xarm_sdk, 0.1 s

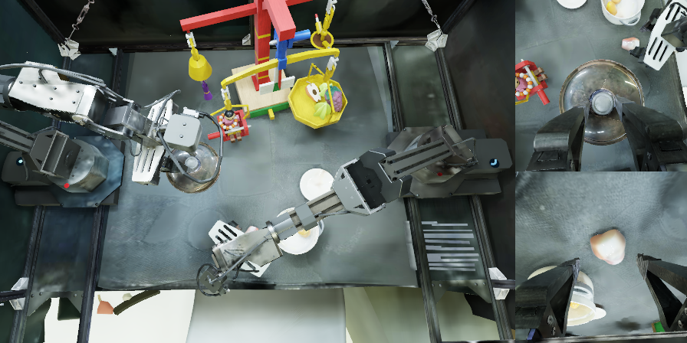R -197 20 38, 19 -17 -97, 66 75 0, 62. L -59 131 261, -9 -47 -88, -98 18 0, 25. Camera -257 -3 828, 29 0 -96, -2 -100 0
right.set_servo_cartesian([-197.4, 19.6, 38.4, -179.9, 15.0, 138.7])
right.set_gripper_position(833)
left.set_servo_cartesian([-58.5, 130.8, 260.8, 179.7, -28.5, -100.4])
left.set_gripper_position(341)

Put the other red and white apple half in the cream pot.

right.set_servo_cartesian([-192.5, 18.6, 25.9, -180.1, 15.0, 137.8])
left.set_servo_cartesian([-58.4, 130.7, 260.9, 179.6, -28.4, -100.4])
left.set_gripper_position(0)
